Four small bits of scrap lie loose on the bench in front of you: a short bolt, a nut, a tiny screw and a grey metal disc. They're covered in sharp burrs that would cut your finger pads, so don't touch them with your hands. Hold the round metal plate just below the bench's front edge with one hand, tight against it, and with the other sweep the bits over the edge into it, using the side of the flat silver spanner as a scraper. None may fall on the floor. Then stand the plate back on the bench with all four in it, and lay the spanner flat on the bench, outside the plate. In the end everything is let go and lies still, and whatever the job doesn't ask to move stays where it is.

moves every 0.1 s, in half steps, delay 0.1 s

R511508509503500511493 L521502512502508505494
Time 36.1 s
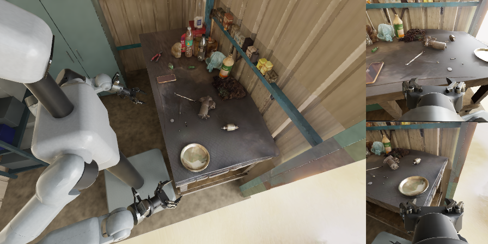C557 R493716289564557552561504421090e362651217 L438716437582557506508500400090e302674389

R522518517505502524493 L540504523501516510494
R541514525508500527487 L556502531503520511489
R545514530509500528490e628520439 L561506534504522514492e545482665
R550514530508500527486e641500437 L563506535504522514488e548442683
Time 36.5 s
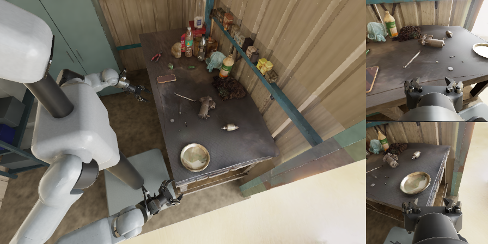C557 R497720292553566554556520420079e375657212 L446717441578563498496501400080e308676408

R538524531505496532490 L557512537505520516492
R542520531507496532485 L555518538505520516489
R542522528506498531490e658442460 L558518540504518514493e580428628
R541526525505498532485e656436475 L556524539502516513489e582414615
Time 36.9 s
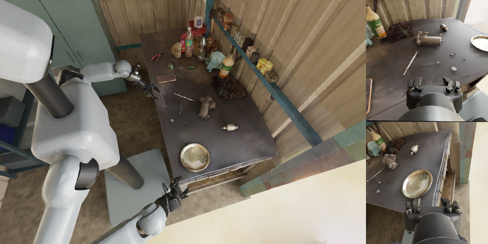C557 R504724299536572559548539422062e403653202 L459719447570571488480502402067e320664440

R539528524505496532490 L555528540503514511492
R543528522505498532485 L554530539503510511488
R544526525505500532490e656408521 L553530541504510509492e594416569
R545526523503500531485e658396541 L552530543503510506489e575506533
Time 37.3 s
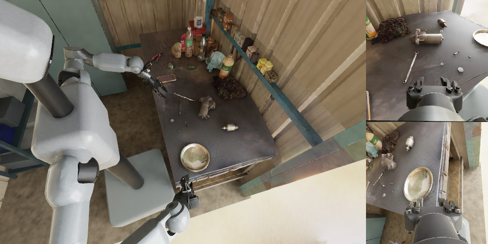C557 R512729305518575564536556425046e433640201 L471723453563575482470502405054e338650459

R537532521502496533490 L555534545502508508492e568574506
R531538522504496534485 L563532538501506507489
R534538521504498534490e645424600 L565526535500508504492
R530534517501498531488e627438604 L560528536500508504489
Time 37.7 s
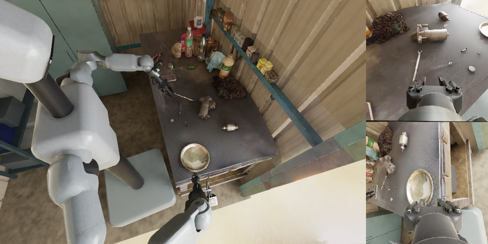C557 R519733311500572570520568430029e460625211 L481730460557579479463502407041e353658463

R530530508497498521492 L557528534500506504493
R518518508500498512495 L536516522
R502514501e531482538 L529514518501502503493
R498506499e522474531 L529518518501504503493e544502504
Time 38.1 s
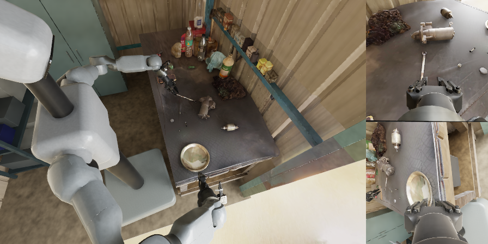C557 R524737313490570571510572431020e477618225 L490735466554581477459501409032e366665462

L532516513499504502495e544500504
L523514515501504503500
R503498502e514480524 L521510512501504503495
Re521472532 L516508509499502502495
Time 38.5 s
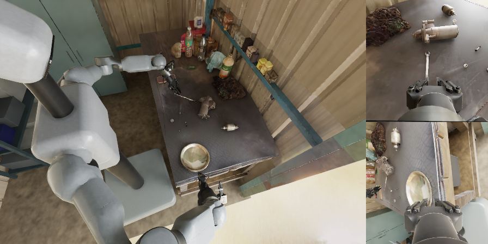C557 R523738313489570571510572431020e480615229 L495738469551582475456500410025e373666463

R501502498 L514506508
L510508506
L510506503502502501500
Re521472540 L510506503
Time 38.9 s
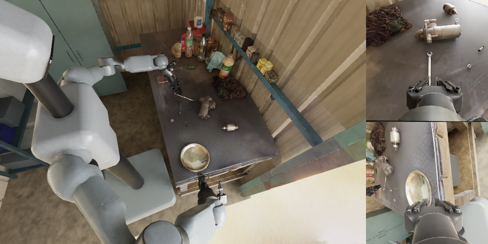C557 R523738313489570570511571430020e482612232 L498739470550583475456500410021e377667462

Re525468546 L512504502
R497504496 L508504502
L504502500e509490505
Le506490506
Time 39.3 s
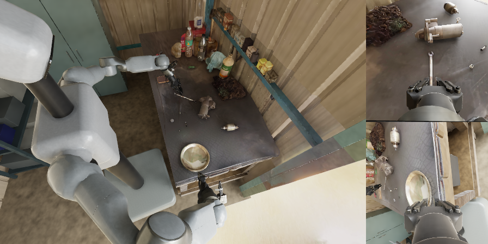C557 R523738313489570570511571430020e484609237 L499740471550583475455500411021e379667462

hold
hold
hold
hold
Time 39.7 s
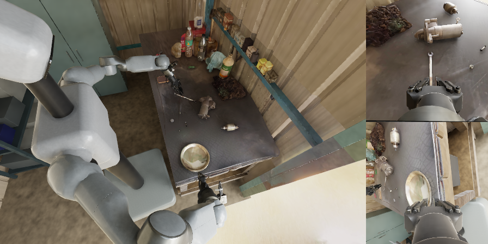C557 R524738313489570570511571430020e485609237 L499740471550583475455500411021e380666463

hold
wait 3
R500514509 L502516501
R499528518 L503530502
R495530518 L502538497
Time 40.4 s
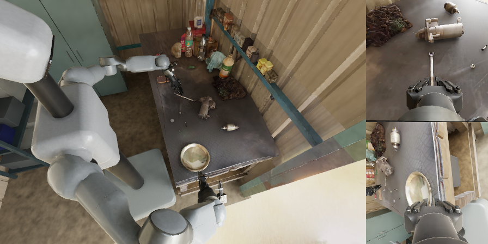C557 R524739314490570571511571431020e486609239 L500742472551583475455501411021e380666462

R494524515e520504534 L499536497
R496516511e518498533 L499528497
R494516506 L499520497
R496512507 L498514495
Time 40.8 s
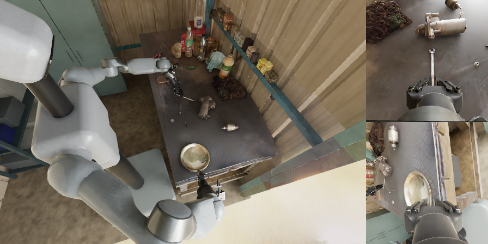C557 R523743318489570571511571431020e489611244 L500747472550583475455501411021e381668461

R497512510 L497512496
R499510511 L498512495
R497510510 L500512496
R498510508497500501491 L500510496499500502494
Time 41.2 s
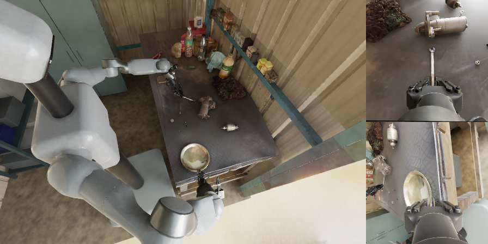C557 R523745320489570571511571431019e490612246 L500748472550583475455501411021e381669461

R496510507499500502491 L498508495499500502494
R495508504500500500484 L498508495499500502481
R498506499500500500488 L497508494499500502483
R498502499500500500495e504498509 L498506495499500502492e501494503
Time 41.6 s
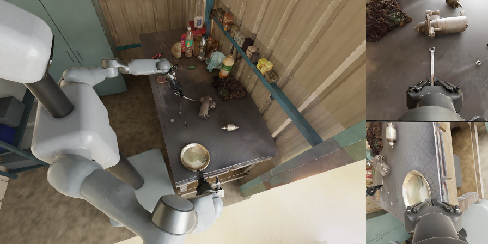C557 R523746321489570570511571430005e491612247 L500749472551583475455501411008e382669461

L498506495499500502493
L497506496501500503493
R498490499 L497506498
R500480500 L497506498
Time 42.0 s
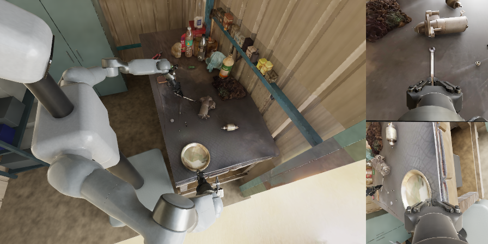C557 R523746321489570570511571430005e491611248 L501749472550583475455500411008e382668461

R502476501 L497504498
R502480501 L497504498
R500484500 L497504498
R500486500 L497504498
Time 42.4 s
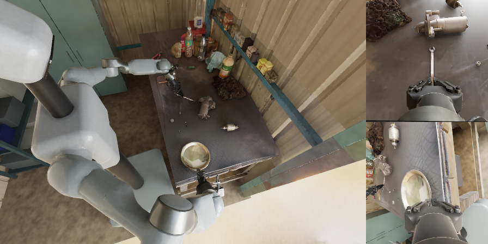C557 R523742321489571570511571430005e490609247 L501749472550583475455500410008e382668461

R503488499 L497504498
R501488498 L497504498
R500486500 L497504498
R500490500 L497504498
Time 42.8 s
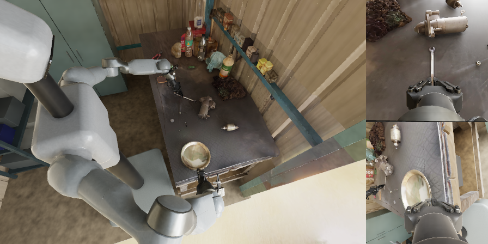C557 R523740321489571570511571430005e489607246 L501749472550583475455500410008e382668461

R502496501 L497504498
L497504498
L497504498
L497504498
L497504498
L497504498
L497504498
L497504498
L497504498
L497504498
L497504498
L497504498
R477500508 L497486498
R454502516 L497468498
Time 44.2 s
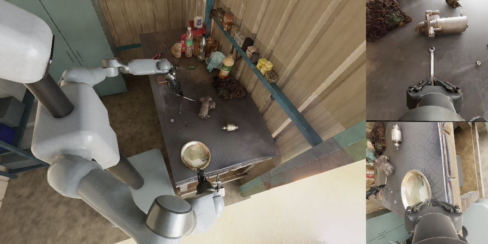C557 R522739321490571570511571430005e489606245 L500749471550583475456500410008e382668461

R433500522501500498496 L498458487501510498493
R429500524 L507454476500518496493
R425498527501500498496 L504470461502526497493
R428500526e476506457 L500482454504532497493
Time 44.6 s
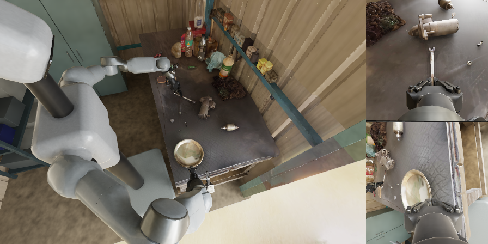C557 R510740325491571570512571430005e486605242 L498744467546584471448500415008e382666462

R426500525501500498496e474514453 L497488448501536498493
R429496529 L501488445501536498493
R427496528501500498496 L502490448503536499493
R426500525501498498496 L502488448501536498493
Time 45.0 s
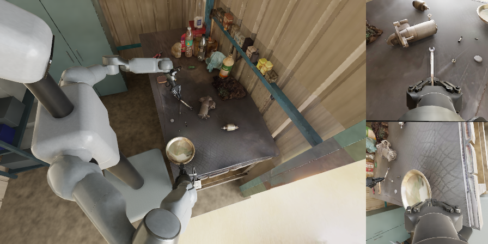C557 R497741330493571570514570430005e483606236 L496744456537585462428500431008e385665463

R424500526501498498496e487520474 L504490456501532498493
R424502524e488524473 L504496465501528498493
R424498528503502499496 L506506478502516497493
R424500526 L507518488
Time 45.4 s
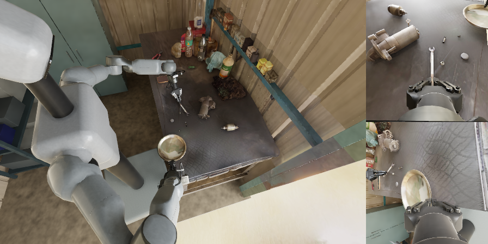C557 R483741335495571570516570430005e482608233 L495745448528585455415500448008e390665462

R417502525501498498496 L506518494
R421504527 L505514496
R419504526 L496502495
R419502526500498500496e514534508 L484498488
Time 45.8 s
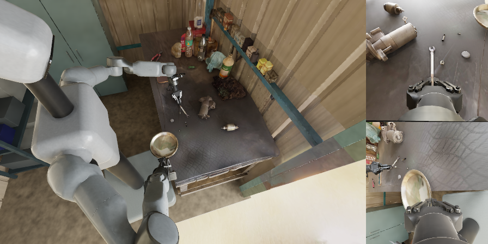C557 R470741340498571570517570430005e483613234 L495749446528585456414501449008e389666461

R417502525501498498496e516540512 L468496480
R416502526 L460496473
R417506525500498500496 L457496471
R416506526 L456496468502502501492
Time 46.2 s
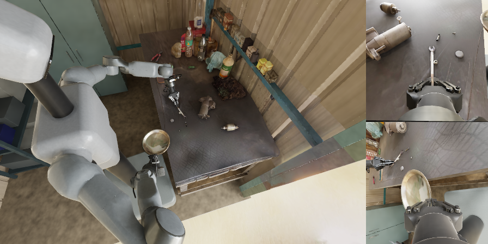C557 R456742345500571571519569430005e487620238 L489749443528585456414502449008e382665463

R417512533500496500496 L456494468
R425516540e525584546 L454494467
R433524550e516592541 L455494470
R448530556 L458494469
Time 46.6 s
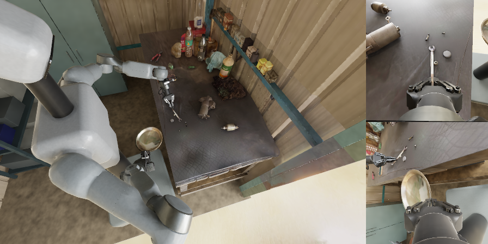C557 R444745352501571570521569430005e493633248 L479749437528586457414502449008e374663464

R464536560 L458494469
R471540559e501584544 L458494469502500501493
R480538560e490580526 L458494472
R485532551 L465494473
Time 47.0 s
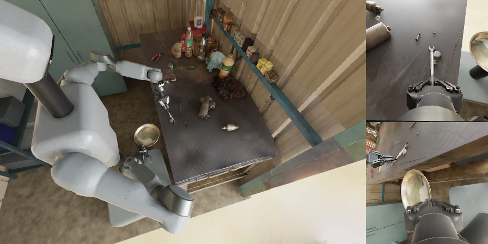C557 R438752363500571570521569430005e495648257 L470749432527586458414502448008e366659465

R487522539 L476494482
R492514530e487540507 L479494484
R498512529e484540496 L479494484
R501506519 L486494488
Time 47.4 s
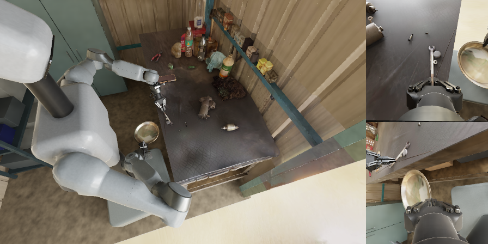C557 R437757371499571571521569431005e493657261 L464749428527587458414502449008e362656466

R503504515 L497494494
R502500517e490522494 L503494499
R502500517e486526488 L503494499
R503500511 L503494499
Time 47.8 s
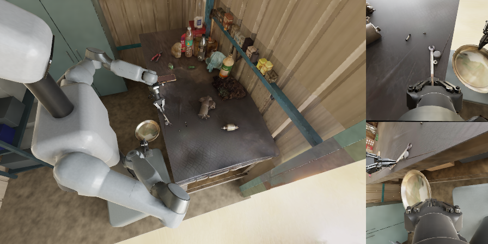C557 R437757375499571571521569431005e492660261 L463749427527587458414502449008e360655466

R502502508 L502496501
R503500511 L503496502
R500500512e487520490 L503496502
R502500513e485522487 L502498501
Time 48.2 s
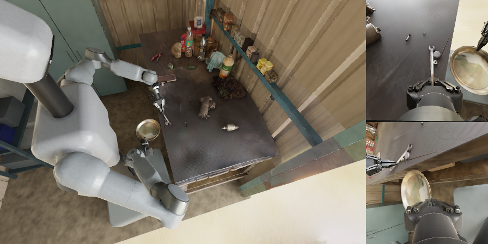C557 R438757377499571571521569431005e491662260 L463749427527586457414501449008e360655466

R503500506 L502498501
R503500502
hold
hold
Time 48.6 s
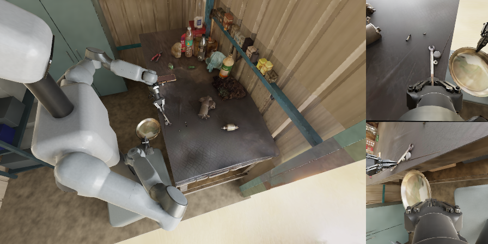C557 R438757378499571571520569431005e489665259 L463749427527586457414502449008e360655466

hold
R504500500 L500500500504500500493
R508500502 L500500500506502501493
R510500503 L501500498505502503493
R511498504 L501502498507500504493
R509496505e490510485 L485502487503508502493
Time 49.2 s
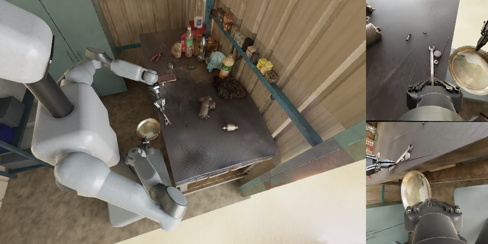C557 R439758378499571570520569431005e489665258 L463748428526588461414503449008e361655466

R507498504e488514484 L469502478502518501493
R504498500 L449504472503528502493
R504500500 L438504463503534502493
R504500500 L435504461502536501493
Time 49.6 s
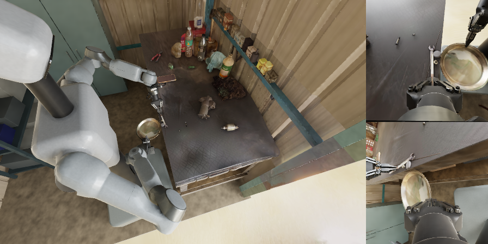C557 R439757379499571571521569431005e488666256 L457748423520589459407504463008e360653466

R504498500 L437504462501536503493
R504498500 L461478471501520503493
R503500502e490512490 L486452480
Re488514489 L529462493
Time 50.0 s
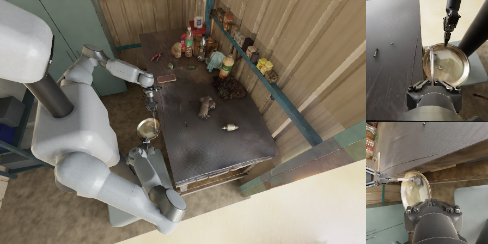C557 R439757378499571570521569431005e487666256 L447745417510589456402502481008e358651466

L558484496
L572498499501498498493
L573502505e551556487
L573504505500496500493e556554486
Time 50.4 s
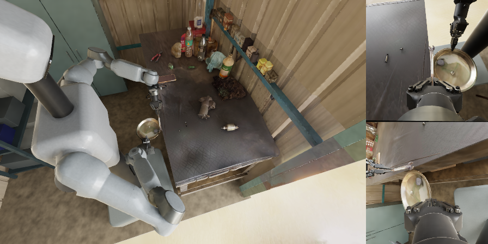C557 R439757379499571571520569431005e486667255 L457742416511589457402503482008e365656466

L572504502
L572504506
Re490510490 L570502505
Re490510490 L570504505
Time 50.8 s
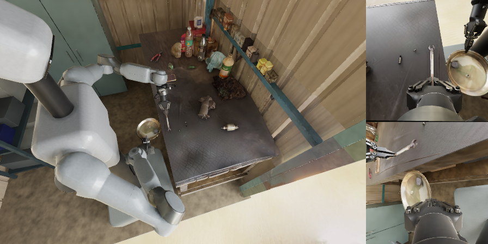C557 R439758379499571570521569431005e486667254 L472742416511589456402503481008e377665463

L569504504
L542504503
L535504504502496501493e534490501
L537506503e539488499
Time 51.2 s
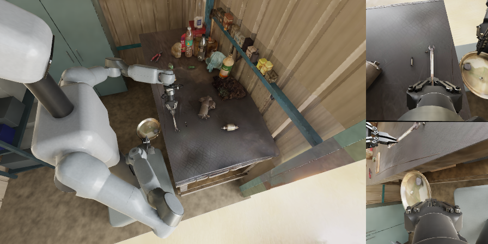C557 R439758379499571570520569431005e485668253 L483742416512589456402503480008e388668461

L541502500
L528504500
L522504501
Re492508493 L518504501
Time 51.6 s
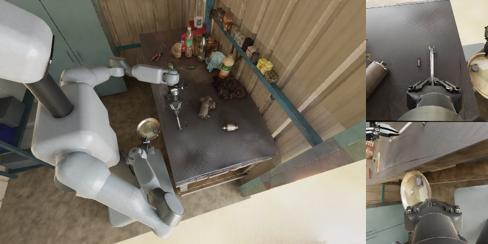C557 R439758379499571571520569431005e485669253 L490742417512589457402503479008e394667460

Re492508491 L518502501e519484504
L513502501e516480504
L511502504
L512504500
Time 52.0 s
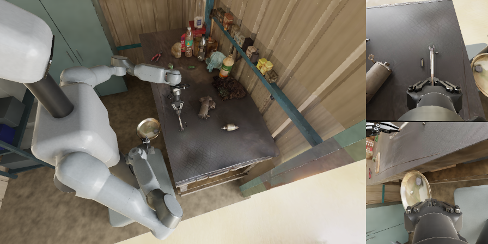C557 R439758379499571571520569431005e484669252 L493742417512589457402503479008e398665460

L513504498
L512502500
L506502501e509484505
L503502499e506484506
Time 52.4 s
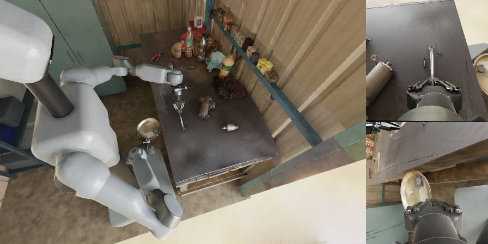C557 R439758379499571571520569431005e484669252 L496742417512589456402503479008e400665460

L500504504
L499504502
hold
hold
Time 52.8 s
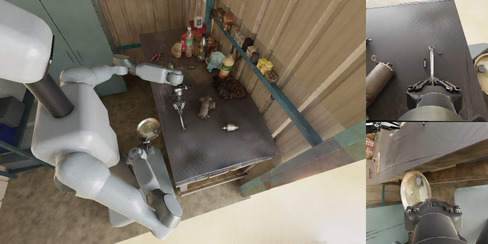C557 R439758379499571571520569431005e484669252 L496742417512589457402503479008e400663460

hold
R493498496 L500518500
R486498492 L502532501
R489500478499500497496 L499534497
R492504466499500497496 L499526497
R494510453499500497496 L489512496
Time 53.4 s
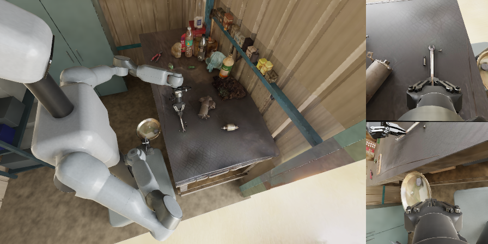C557 R440757377502570571522569431005e483669250 L496747417512590457402503478008e400664460

R496514445497498496496 L476504493
R497516441497498496496 L465502492502500501493
R496512445497498496496e476486450 L463500488
R495510456e476490457 L459500486503500499493
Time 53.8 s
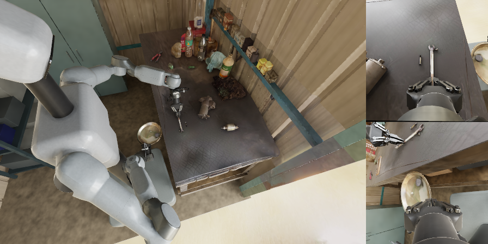C557 R443758368506569572526569432005e481666243 L491749416512590458402503478008e397664461

R491510463497500501496 L458500488e469486515
R492506477 L459500486504502500493e470486513
R494506483 L458500488
R491506488 L459498486
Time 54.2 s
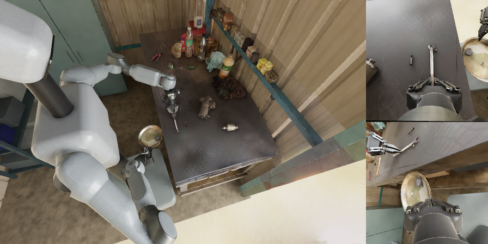C557 R445759363508569572527568432005e478664237 L484749414513591460403504478008e390662463

R489504491 L460502489502500501493
R488504493 L475500491
R488504493 L478500490
R487504495 L478500494
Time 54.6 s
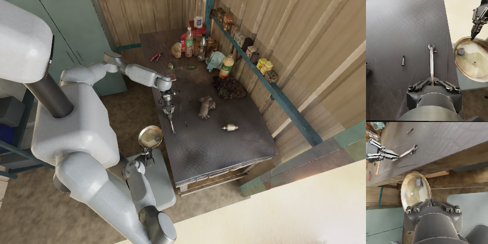C557 R445759363507569572526568432005e478663237 L477749412512591461402504478008e385661464

R487504495 L478500494502500501493
R489504496 L482500495
R489502499 L485500494
R491500500 L486502497
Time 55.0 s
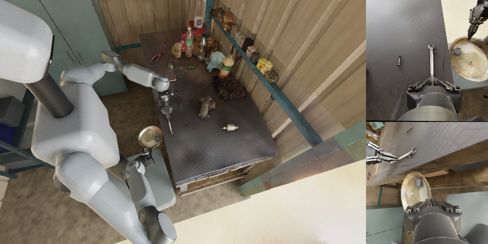C557 R445759362507570571526568431005e478663237 L474748412512592462402504478008e383660465

R494500499 L489502496
L488502498502500501493
L486500497
L490500497
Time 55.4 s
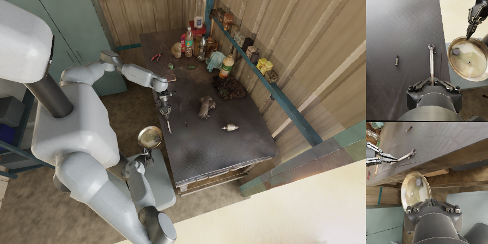C557 R444759362506570571526568431005e478663237 L471748411512592463402504478008e381659465

L497502498
hold
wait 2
R505500503501500498496 L498502499503502499493
R510498503502500497496
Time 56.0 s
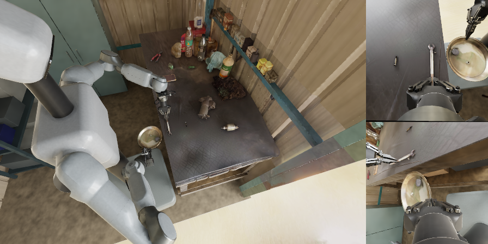C557 R444759362506570571526568431005e478663237 L471748411512592463402504479008e380659465

R514498503501500494496
R514498503502500492496 L498500499502502501493
R511500501 L486498497503510499493
R506502501 L474498492503516499493
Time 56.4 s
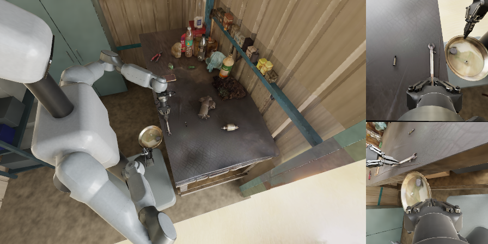C557 R446759362509569572529567432005e478664237 L470749411511593464402504480008e380659466

R506500501 L453498490504526500493
R504500500 L439498486504534500493
R504500500 L431498484503536499493
R504500500 L434496483501536498493
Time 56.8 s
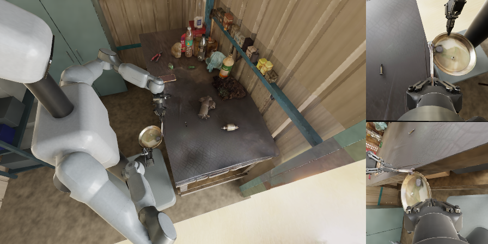C557 R446759362509569572529567432005e478664237 L460749409504594465400505500008e377657466

R504500500e491506492 L458472490500520500493
R504500500e491506492 L483448497500502500493
L532458513501492498493
L560482520501486498493
